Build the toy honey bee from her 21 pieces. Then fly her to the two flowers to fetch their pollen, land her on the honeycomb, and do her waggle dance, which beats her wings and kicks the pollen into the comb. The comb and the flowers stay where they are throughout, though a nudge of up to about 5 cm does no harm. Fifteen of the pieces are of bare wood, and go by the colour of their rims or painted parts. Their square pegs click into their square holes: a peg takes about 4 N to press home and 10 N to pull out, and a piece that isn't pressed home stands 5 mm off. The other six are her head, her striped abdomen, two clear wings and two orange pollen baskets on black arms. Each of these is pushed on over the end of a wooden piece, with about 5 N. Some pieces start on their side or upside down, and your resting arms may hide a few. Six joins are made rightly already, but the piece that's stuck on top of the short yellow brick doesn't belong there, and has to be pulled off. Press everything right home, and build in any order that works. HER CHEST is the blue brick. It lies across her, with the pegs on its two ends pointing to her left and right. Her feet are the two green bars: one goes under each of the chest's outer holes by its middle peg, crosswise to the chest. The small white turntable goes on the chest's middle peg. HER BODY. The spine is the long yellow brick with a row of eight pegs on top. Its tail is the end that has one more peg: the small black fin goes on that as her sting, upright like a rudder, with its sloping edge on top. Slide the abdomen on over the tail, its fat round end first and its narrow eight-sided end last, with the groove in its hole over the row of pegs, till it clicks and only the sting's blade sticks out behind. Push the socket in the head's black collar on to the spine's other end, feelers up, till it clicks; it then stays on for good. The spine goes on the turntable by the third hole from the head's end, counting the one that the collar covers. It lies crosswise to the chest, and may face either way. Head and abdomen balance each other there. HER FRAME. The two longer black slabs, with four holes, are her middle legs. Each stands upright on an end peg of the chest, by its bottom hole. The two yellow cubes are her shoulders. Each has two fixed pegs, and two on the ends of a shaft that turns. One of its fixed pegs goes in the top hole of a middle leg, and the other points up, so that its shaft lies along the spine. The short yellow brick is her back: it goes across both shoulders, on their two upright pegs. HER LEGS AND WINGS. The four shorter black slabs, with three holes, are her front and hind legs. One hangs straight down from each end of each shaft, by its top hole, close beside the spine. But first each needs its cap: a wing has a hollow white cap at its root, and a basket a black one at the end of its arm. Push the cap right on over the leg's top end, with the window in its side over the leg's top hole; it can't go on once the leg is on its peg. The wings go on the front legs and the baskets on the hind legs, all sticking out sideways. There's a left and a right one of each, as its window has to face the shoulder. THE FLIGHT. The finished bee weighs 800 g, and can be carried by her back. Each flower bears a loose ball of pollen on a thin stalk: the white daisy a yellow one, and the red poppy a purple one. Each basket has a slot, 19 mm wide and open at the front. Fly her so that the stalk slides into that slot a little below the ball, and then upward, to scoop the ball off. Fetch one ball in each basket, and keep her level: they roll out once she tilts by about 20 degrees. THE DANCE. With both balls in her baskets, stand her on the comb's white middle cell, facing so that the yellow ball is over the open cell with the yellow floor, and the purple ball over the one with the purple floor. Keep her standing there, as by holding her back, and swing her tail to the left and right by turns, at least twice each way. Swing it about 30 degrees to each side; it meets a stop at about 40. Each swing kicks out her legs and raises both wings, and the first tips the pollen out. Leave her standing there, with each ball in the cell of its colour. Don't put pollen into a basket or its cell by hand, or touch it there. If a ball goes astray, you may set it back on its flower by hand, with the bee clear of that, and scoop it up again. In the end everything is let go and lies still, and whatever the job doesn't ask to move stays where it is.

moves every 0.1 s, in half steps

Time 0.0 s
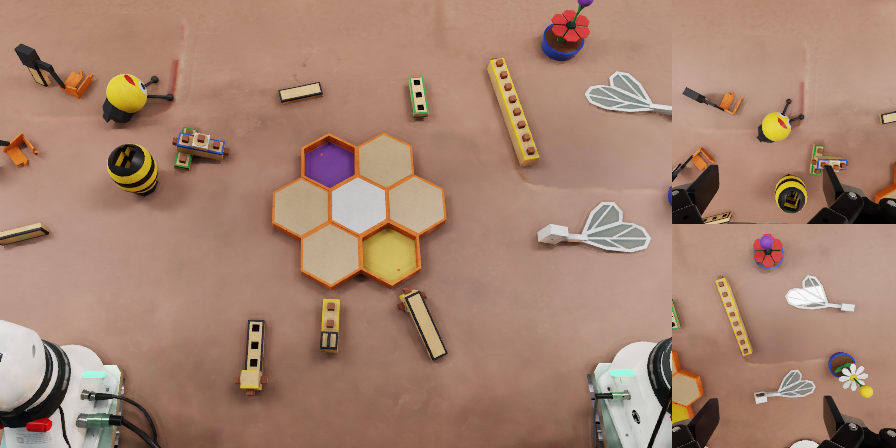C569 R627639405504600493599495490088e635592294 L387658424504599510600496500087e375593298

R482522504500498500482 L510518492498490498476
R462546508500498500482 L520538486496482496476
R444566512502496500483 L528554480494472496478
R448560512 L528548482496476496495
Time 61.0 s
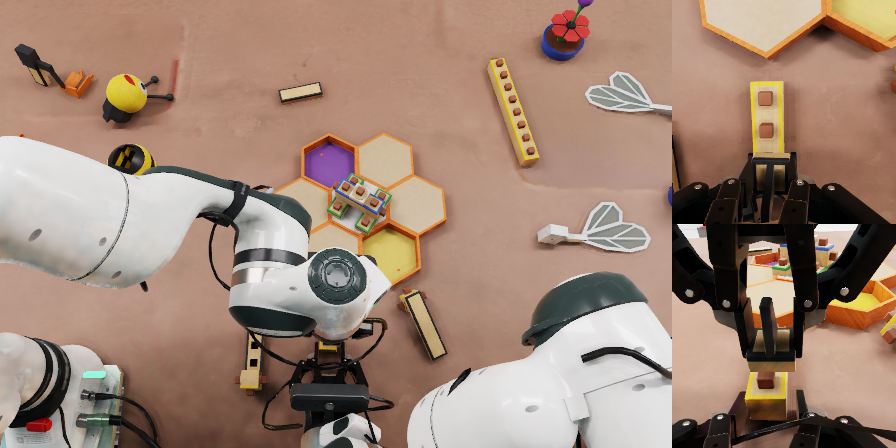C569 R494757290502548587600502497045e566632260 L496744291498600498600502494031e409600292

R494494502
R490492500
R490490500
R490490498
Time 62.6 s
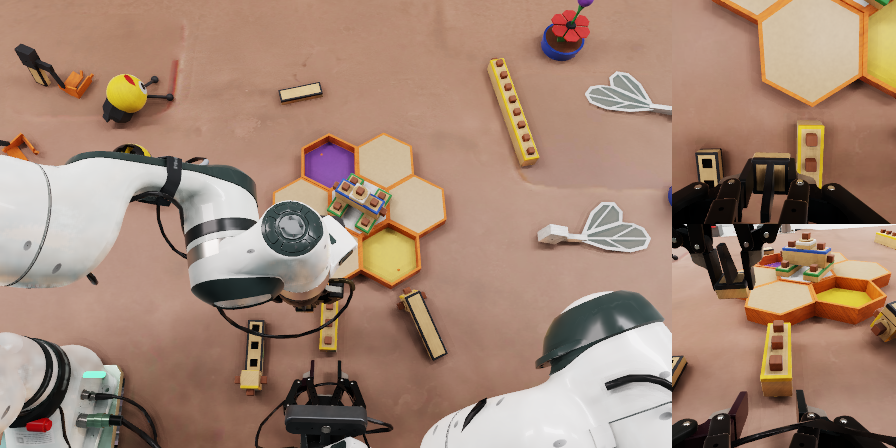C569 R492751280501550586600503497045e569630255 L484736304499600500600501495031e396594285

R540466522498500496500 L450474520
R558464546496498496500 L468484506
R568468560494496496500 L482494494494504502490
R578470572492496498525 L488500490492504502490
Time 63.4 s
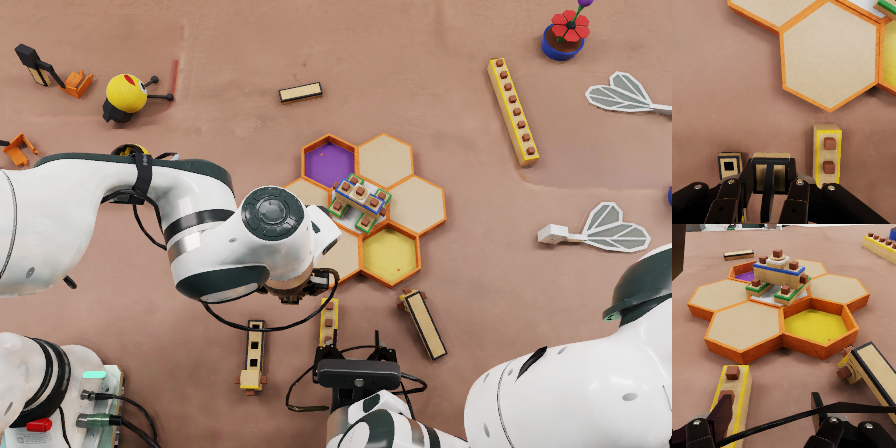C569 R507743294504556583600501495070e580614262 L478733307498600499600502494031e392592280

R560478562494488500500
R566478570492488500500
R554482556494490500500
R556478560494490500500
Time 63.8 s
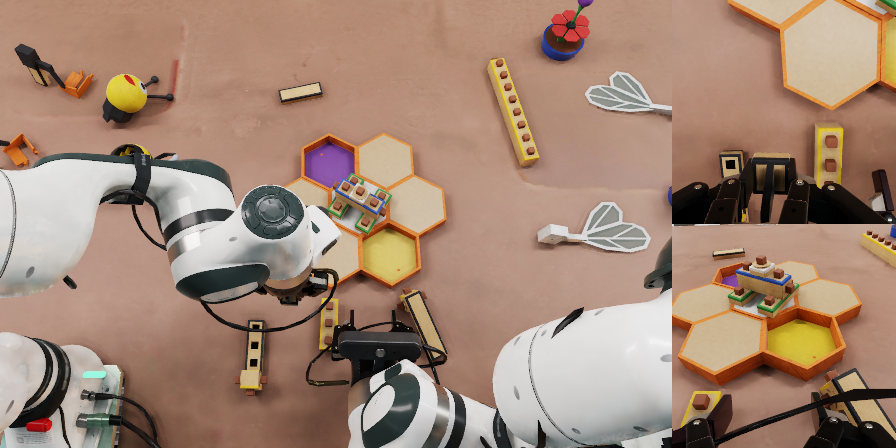C569 R514742302503559581600500497070e585608266 L478733306498600498600502494031e392592280

R558478562494488500500
R564478570494488500500
R554482554496488500500
R558480556494490500500
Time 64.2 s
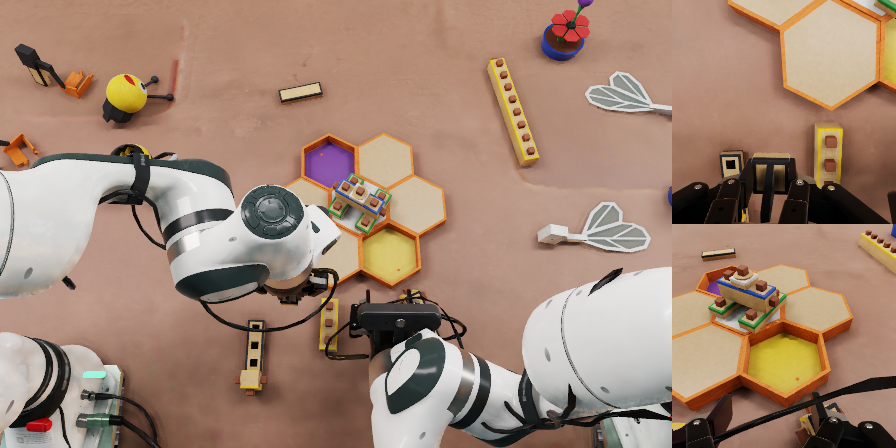C569 R521740310501562579600500498070e592603270 L478732307498600498600502494031e391592279

R558480558494488500500
R564478568494488500500
R552482554496490500500
R558480556494490500500
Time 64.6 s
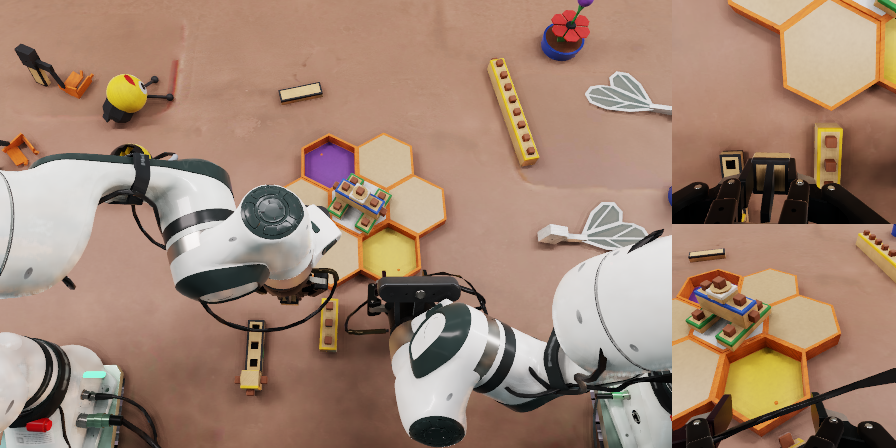C569 R529739320500565576600500500070e600598275 L478732307498600498600502494031e391592279

R560480558494488500500
R566482568492488500500
R554484554494490500500
R558482556494490500500
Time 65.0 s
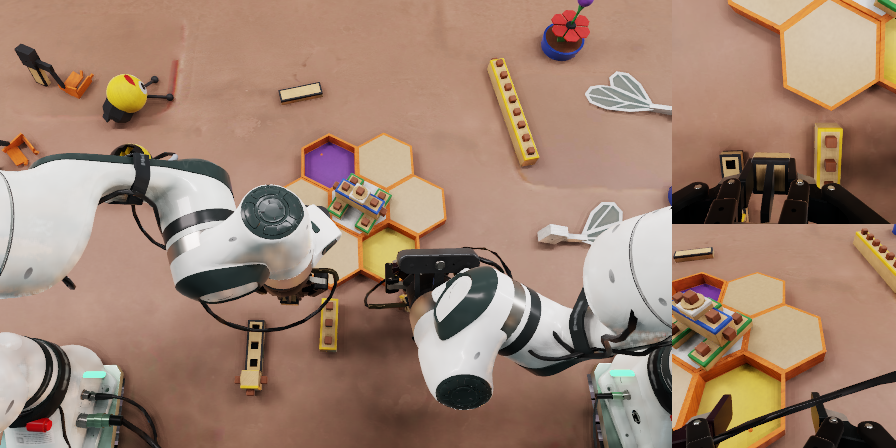C569 R536738328499568573600500502070e606595278 L478732307498600498600502494031e391592279

R558482556496490500500
R566482564494490500500
R554486550496490500500
R558484554494490500500
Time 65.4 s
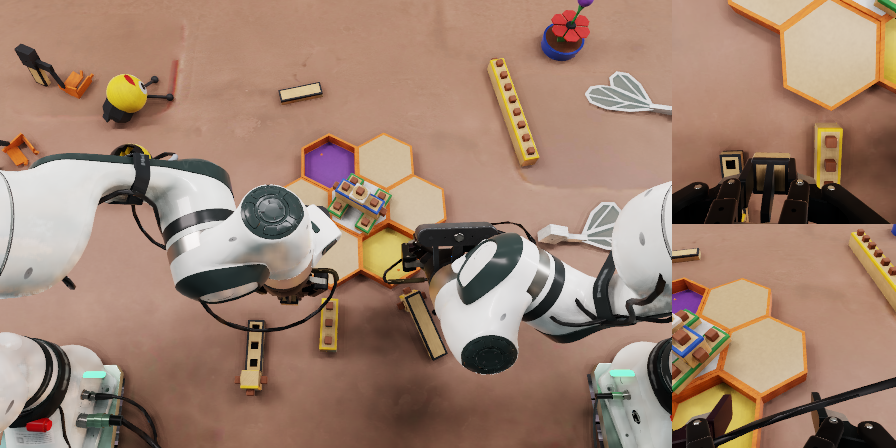C569 R544737337498571570600500503070e613593281 L478732307498600498600502494031e391592279

R560484556494490500500
R568486564494490498500
R554486550496492498500
R558486552496492498500
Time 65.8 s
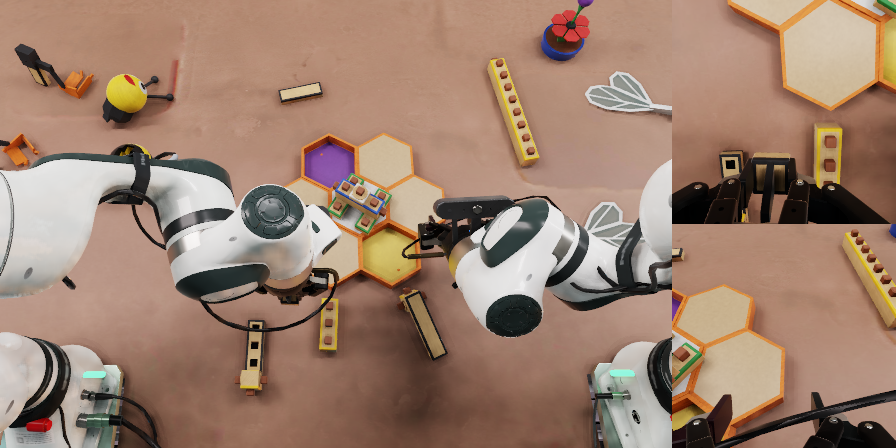C569 R551737345497574567600499505070e618592284 L478732307498600498600502494031e391592279

R558488554496490500500
R566490564494490500500
R556490550496492500500
R558490552496492498500
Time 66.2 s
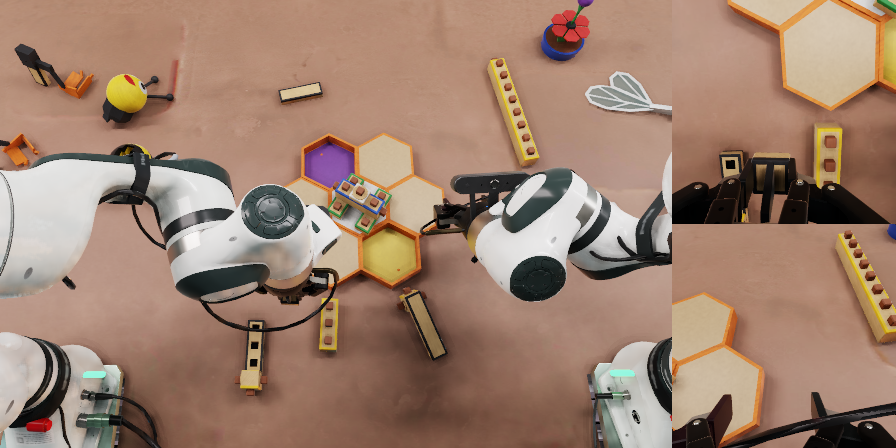C569 R559737354496577564600500506070e622592286 L478732307498600498600502494031e391592279

R558490554496490498500
R566492562496490498500
R554492550496492500500
R554492556496492500500
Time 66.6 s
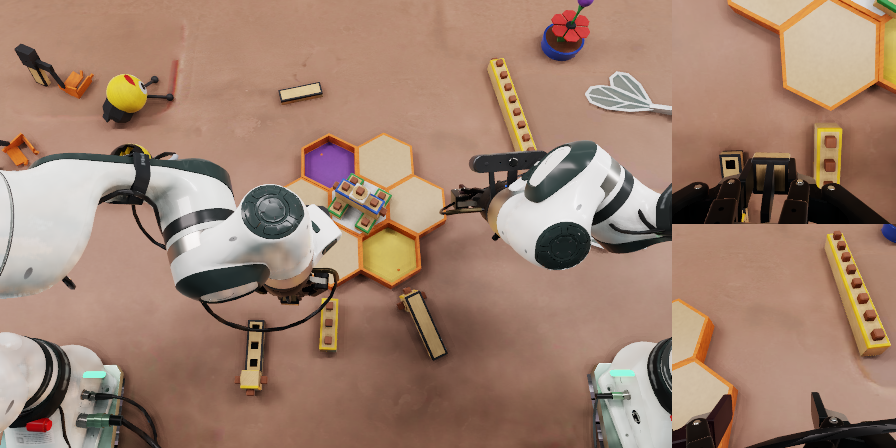C569 R567737361495579561600500508070e625592288 L478732307498600498600502494031e391592279

R552490562496490500500
R558492574496490498500
R546494560498492498500
R550500564498492496500
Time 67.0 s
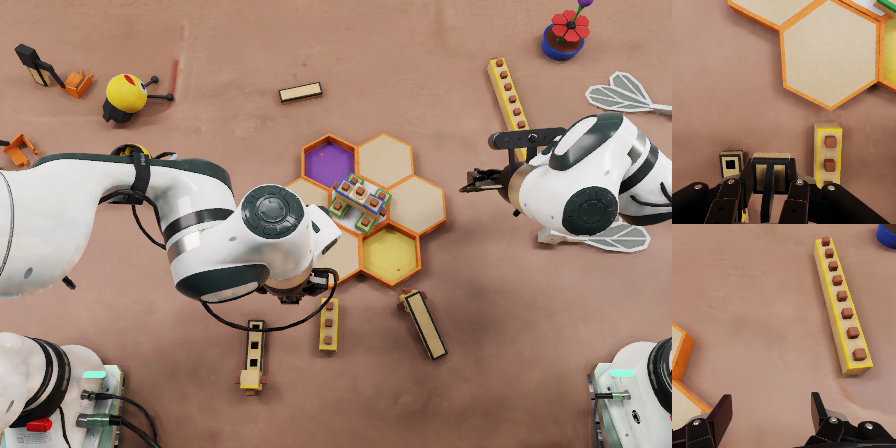C569 R575736369493581558600501510070e628592290 L478732307498600498600502494031e391592279

R550508566496490496500
R558516576494490494500
R550518564496492494500
R554526568494494494500
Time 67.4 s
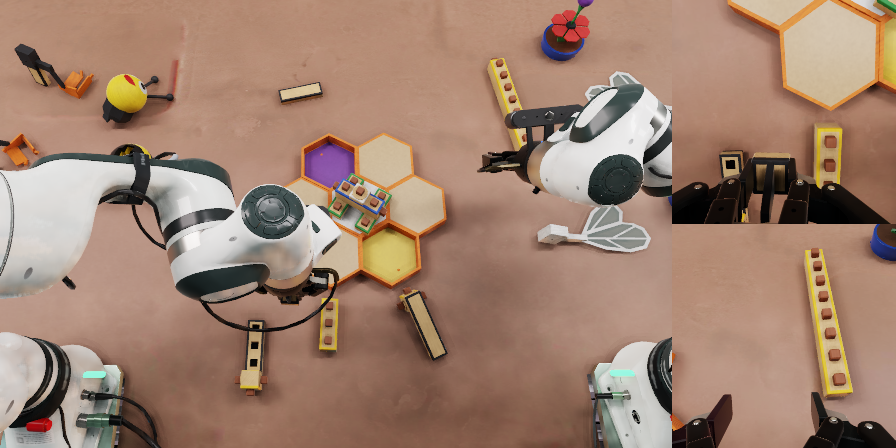C569 R582735377491582556599502513070e628592293 L478732307498600498600502494031e391592279

R554530568494494494500
R556534572492494494500
R548532562492496494500
R542534556492496494500
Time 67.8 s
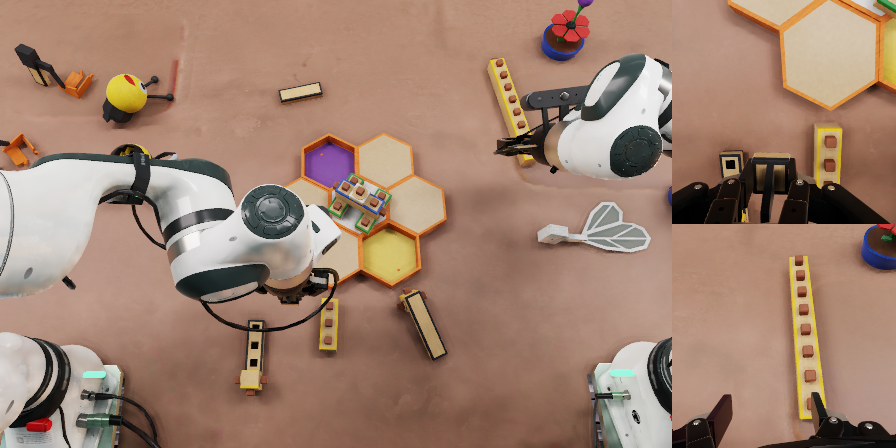C569 R589736385490584554599502515070e624595299 L478732307498600498600502494031e391592279

R532536548492496494500
R528534542494496496500
R526532538494498496500e498524554
R524530532494498496500e506520548
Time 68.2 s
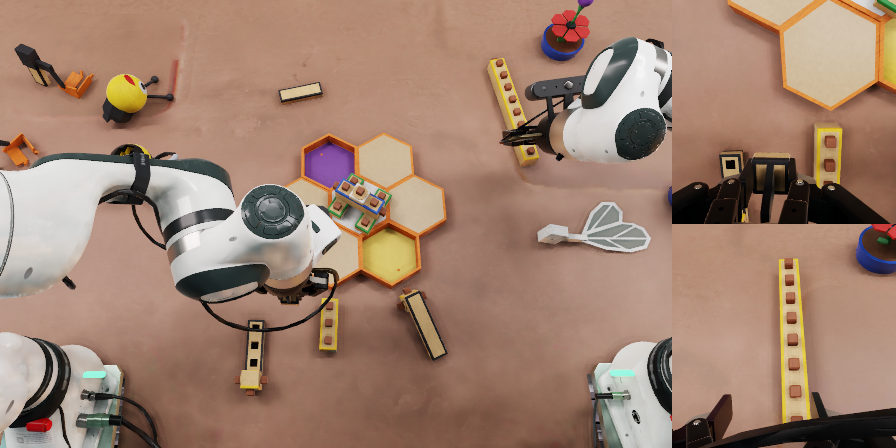C569 R593738391491585552599501516070e622597304 L478732307498600498600502494031e391592279

R522526526494498496500
R520524522494498498500
R516522522494496498500
R512524522496496498500
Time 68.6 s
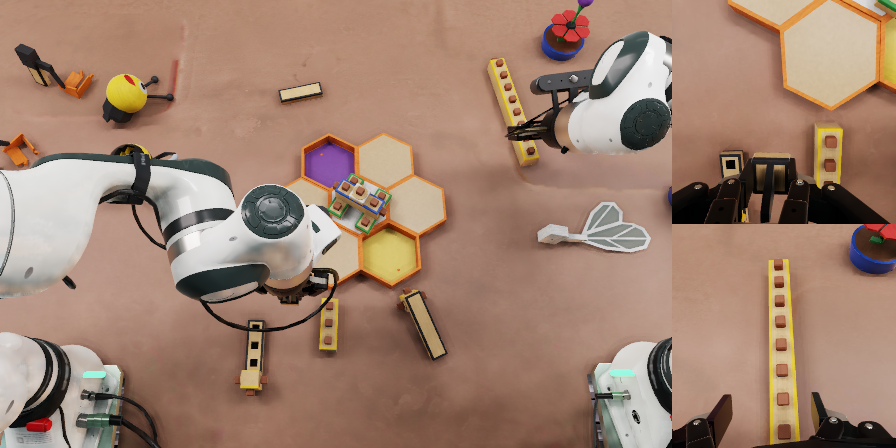C569 R596739393491586551599502515070e624598307 L478732307498600498600502494031e392592280

R514526522496494496500
R512524516496494496500
R508524510496494496500
R504520508496494496500
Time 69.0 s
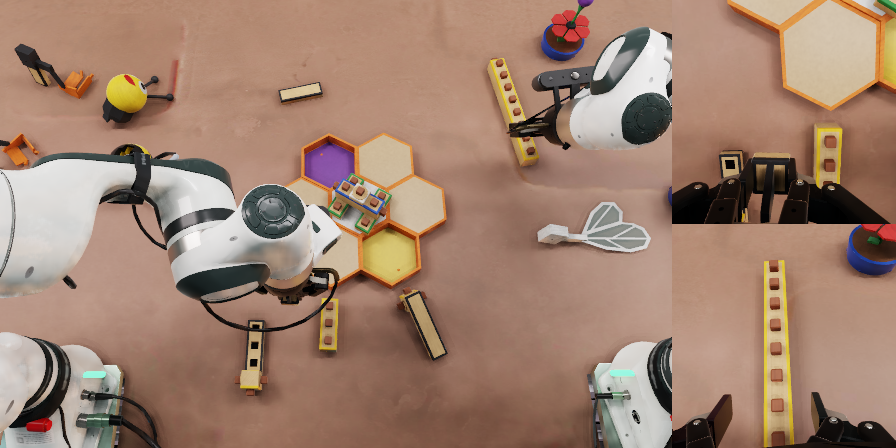C569 R597739395491586550599501515070e624599308 L478732307498600498600502494031e392592280

R504520506498494496500
R504518506498494496500e502510520
R504518506498494496500
R504518506
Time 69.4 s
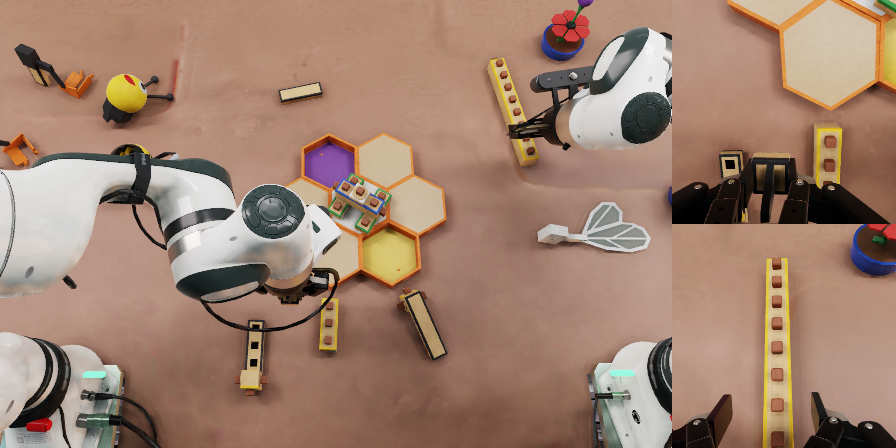C569 R597740395491586549599500517070e625599309 L478732307498600498600502494031e392592280

R504514506
R500508504
hold
hold
